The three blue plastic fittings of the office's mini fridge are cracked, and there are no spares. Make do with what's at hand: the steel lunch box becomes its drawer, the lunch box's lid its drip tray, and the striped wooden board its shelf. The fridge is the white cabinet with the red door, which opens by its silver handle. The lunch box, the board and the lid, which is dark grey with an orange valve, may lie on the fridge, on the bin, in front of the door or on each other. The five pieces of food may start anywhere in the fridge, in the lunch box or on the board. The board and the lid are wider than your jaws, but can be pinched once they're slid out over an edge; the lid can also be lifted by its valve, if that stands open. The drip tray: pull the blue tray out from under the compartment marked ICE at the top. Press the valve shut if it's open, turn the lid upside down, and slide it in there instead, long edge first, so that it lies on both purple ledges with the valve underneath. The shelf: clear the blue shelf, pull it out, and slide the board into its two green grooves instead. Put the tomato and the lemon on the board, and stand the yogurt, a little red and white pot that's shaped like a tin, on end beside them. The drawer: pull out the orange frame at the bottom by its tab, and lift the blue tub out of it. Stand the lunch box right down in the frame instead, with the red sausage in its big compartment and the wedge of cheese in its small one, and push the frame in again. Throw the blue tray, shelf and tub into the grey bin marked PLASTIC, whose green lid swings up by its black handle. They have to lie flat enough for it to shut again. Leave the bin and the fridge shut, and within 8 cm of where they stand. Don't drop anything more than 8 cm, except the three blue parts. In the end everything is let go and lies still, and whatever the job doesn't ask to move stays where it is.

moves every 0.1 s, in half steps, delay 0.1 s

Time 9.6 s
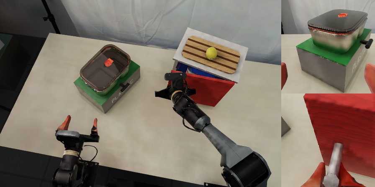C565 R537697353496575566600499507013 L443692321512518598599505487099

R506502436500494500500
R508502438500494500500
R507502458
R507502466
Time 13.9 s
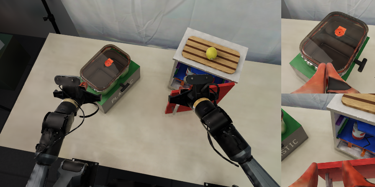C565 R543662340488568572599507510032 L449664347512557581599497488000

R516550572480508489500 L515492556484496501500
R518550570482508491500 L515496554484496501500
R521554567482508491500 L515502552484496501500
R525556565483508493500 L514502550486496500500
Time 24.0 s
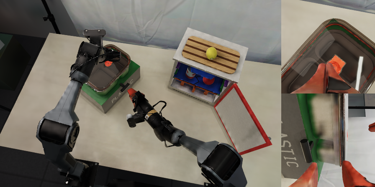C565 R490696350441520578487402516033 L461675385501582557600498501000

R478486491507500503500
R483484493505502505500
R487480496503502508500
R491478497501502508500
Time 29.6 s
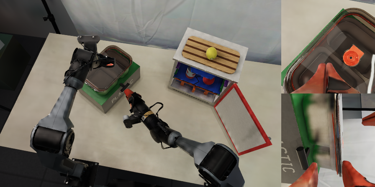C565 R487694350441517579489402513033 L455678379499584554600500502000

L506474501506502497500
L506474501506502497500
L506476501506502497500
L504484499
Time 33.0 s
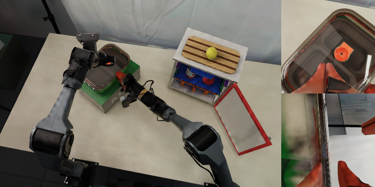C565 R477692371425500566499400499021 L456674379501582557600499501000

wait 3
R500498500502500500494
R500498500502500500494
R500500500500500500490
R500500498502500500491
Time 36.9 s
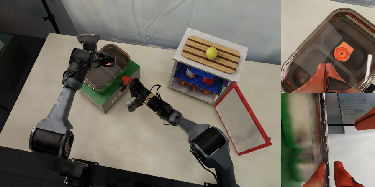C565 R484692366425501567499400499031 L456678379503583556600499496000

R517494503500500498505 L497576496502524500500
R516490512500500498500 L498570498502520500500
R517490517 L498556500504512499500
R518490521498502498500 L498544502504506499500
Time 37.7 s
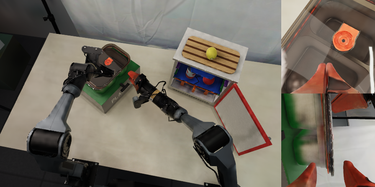C565 R491692372427504569496400502036 L456691379511581557598499483000

R514496524497500496500 L505518507
R514500524495500495500 L515516518
R514502526495502495500 L525514526
R516502526495502495500 L528514532
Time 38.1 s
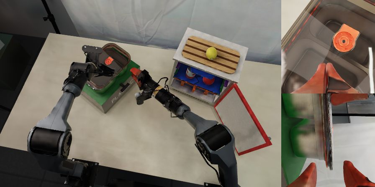C565 R494692375428507569495400504036 L457691381512581558599498483000

R516502526495502495500 L530514532
R516502526495502495500 L531514529494500503500
R516502526 L524498520494500503500
R516502526497502496500 L518484513494500503500
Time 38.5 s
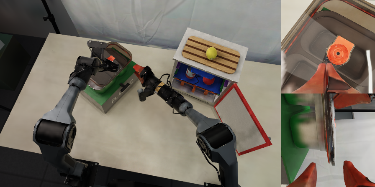C565 R497692379429510570493400506036 L462691386511581558599498483000

R514500524497502496500 L504462485
R514500522 L493446467
R511500518497500496500 L485438460
R509500515 L483438460
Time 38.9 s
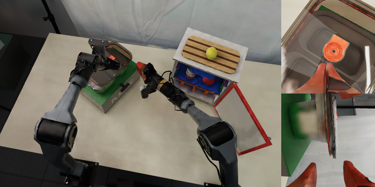C565 R500693383430511570492401507036 L462686383511583555599498483000

R506500513497500496500 L486448466
R504500512 L485460470
R504500510 L488468474
R503500508 L490476477
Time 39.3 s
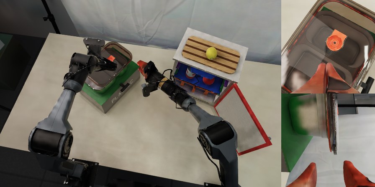C565 R501693384430512570491401508036 L460679378511582556599499483000

R501500508500502498500 L493480481
R501498508 L493482483
R501498508 L493482485
R501498506 L493482483
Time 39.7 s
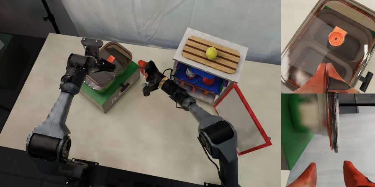C565 R501693385430513571490401509036 L459677375510582556599499483000

R501498506 L493482485
R501498506 L496486488
R501498506 L497490492
R501498504 L499494496
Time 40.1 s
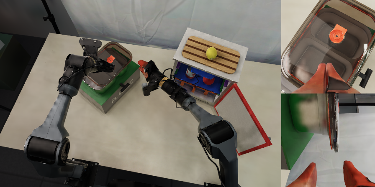C565 R502693385430513571490401509036 L458675374510582556599499483000

L499494496
L499494496
L500492498
L500494498
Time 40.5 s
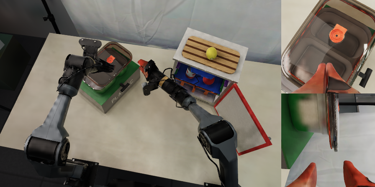C565 R502693386431513571490401509036 L458675374510582556599499483000

L500496498
hold
hold
hold
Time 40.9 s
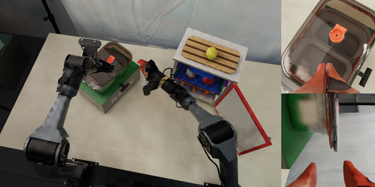C565 R502693386431513571490401509036 L458675373510582556599499483000

hold
R478496512503498504500
R461494521505496507500
R451494520508494509500
R452496514507494507500
R462498502505496505500
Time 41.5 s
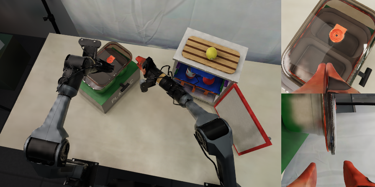C565 R497693390429508570493400505036 L458675373510582556599499483000

R468494505505498507500
R473492508505498507500
R475492508505498507500
R477492506505498505500
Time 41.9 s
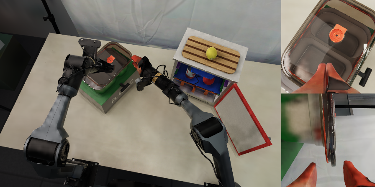C565 R493693392429505570495400502036 L458675373510582556599499483000

R477494506505498505500
R477492506505498507500
R477494506505498507500
R478494502503498506500
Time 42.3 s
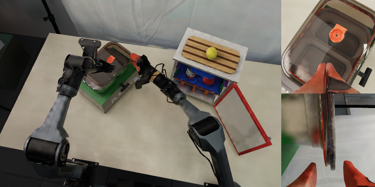C565 R492693395429502570498400500036 L458675373510582556599499483000

R483494497
R487492494
R489492494
R489494494
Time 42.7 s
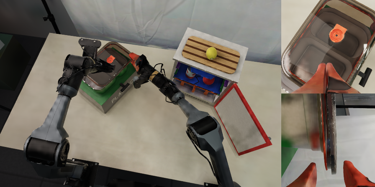C565 R491693395429501570498400500036 L458675373510582556599499483000

R489494494
R491496495
R493496497
R498498498
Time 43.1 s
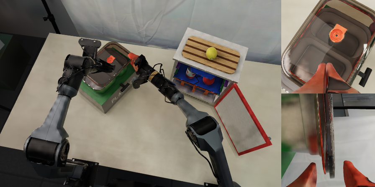C565 R490692394428500570499400500036 L458675373510582556599499483000

hold
hold
hold
R500500498502500500465
R500500498502500500465
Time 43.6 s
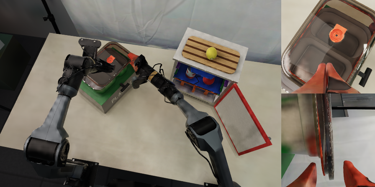C565 R490692394428500570499400499021 L458675373510582556599499483000

R500500498500500500480
R500498500500500500487
R500498500500500500487
R500498498500500500487
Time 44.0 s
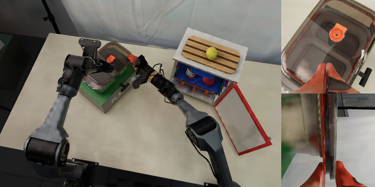C565 R490692395428500570499400499014 L458675373510582556599499483000

R500480498
R502462498
R511456490
R516454485
R515458483
R517470483
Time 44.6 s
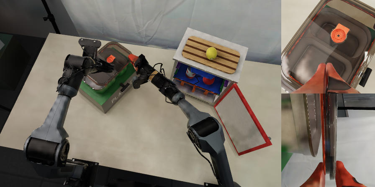C565 R490689392428502570497400501014 L458675373510582556599499483000

R518476487
R520478489
R523476492503500506490
R523474492503500506490
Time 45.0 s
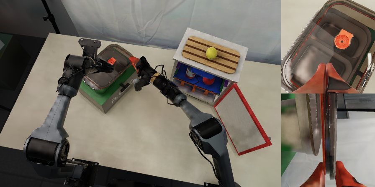C565 R492690390428504569496400502014 L458675373510582556599499483000

R523472492505502505490
R518472497505502505490
R514470500505502505490
R511472502505500505490
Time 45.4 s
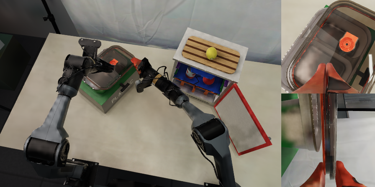C565 R494690388428503569497400502014 L458675373510582556599499483000

R511472504505500505490
R511472504505500505490
R509474505
R507476503
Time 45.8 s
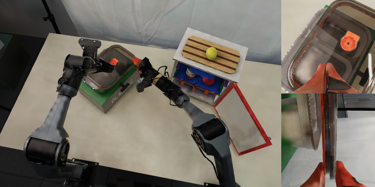C565 R495689389428502569498400501014 L458675373510582556599499483000

R502482502
R500488500
R500494500
hold
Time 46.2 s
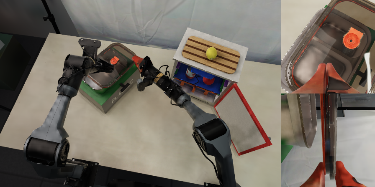C565 R495687389428500569499400500014 L458675373510582556599499483000

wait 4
R498510500
R498520500
R498526502
R498526502
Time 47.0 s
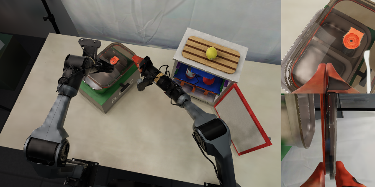C565 R495686389427499569500400498014 L458675373510582556599499483000

R501532504
R501534504
R498534502
R498538502498502498490
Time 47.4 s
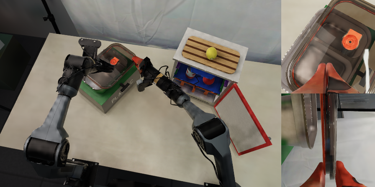C565 R495688389427499569500400498014 L458675373510582556599499483000

R498536502
R498530502
R498526500
R498522498
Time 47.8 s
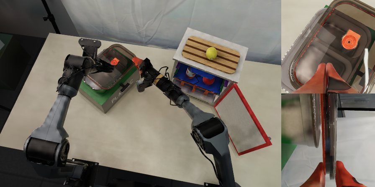C565 R495690389428499569499400498014 L458675373510582556599499483000

R498520498
R498520498
R498520498
R498516498
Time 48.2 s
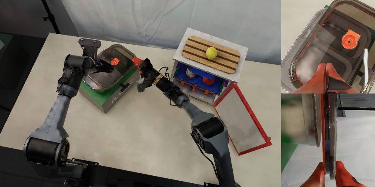C565 R495691389428499569499400498014 L458675373510582556599499483000

R498510498
R498504498
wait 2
R500502500500500500531
R500502500500500500531
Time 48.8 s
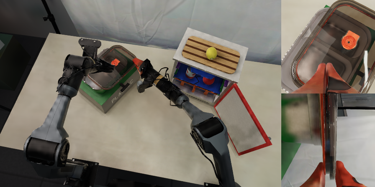C565 R495692389428499569499400499021 L458675373510582556599499483000

R500502500500500500523
R500506500500502498505
R500506500
R500506500
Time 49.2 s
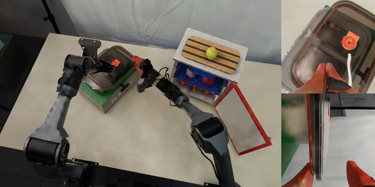C565 R495692389428499570500400498044 L458675373510582556599499483000

R502504500
R521510480
R542516461
R538508461
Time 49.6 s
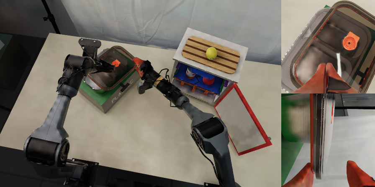C565 R497695386428502569498400500044 L458675373510582556599499483000

R519492452502506500500
R498486441500510498500
R488486437498512498500
R464486431495512497500
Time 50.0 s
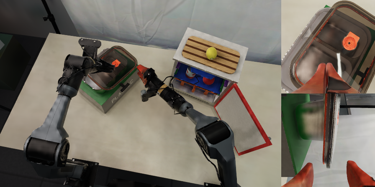C565 R499696377431503572497400502044 L458675373510582556599499483000

R455490434493516497500
R453494439493516495500
R466496455495514495500
R474498464495512495500
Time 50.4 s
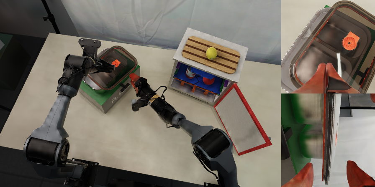C565 R490694366436507577495400505044 L458675373510582556599499483000

R479498469495510497500
R481498471495510497500
R481498473495508497500
R484496476497506496500
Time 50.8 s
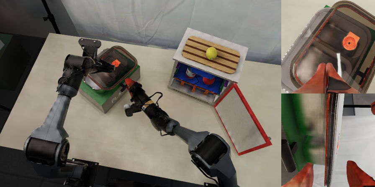C565 R487695361441510580493401507044 L458675373510582556599499483000

R489496482
R489496484498504498500
R490496486
R490496486498504498500
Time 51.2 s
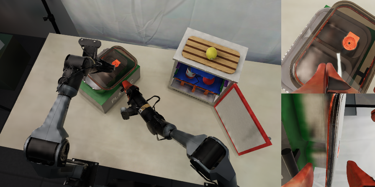C565 R485695358443511581492401509044 L458675373510582556599499483000

R490496486
R492494489
R495492495
R498492498
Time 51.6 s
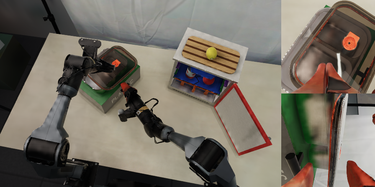C565 R483695357444513582492401510044 L458675373510582556599499483000

R500492498
R498492498
R498492498
R498494498
